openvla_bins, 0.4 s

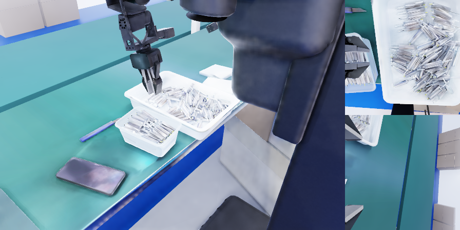R 145 -344 1087, -74 26 61, 43 -52 74, 107. L -58 -82 866, 21 88 42, 74 14 -65, 19. Camera 571, 0 -81 -58

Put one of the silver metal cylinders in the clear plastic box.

128 128 128 128 128 128 255 143 133 172 115 137 115 45
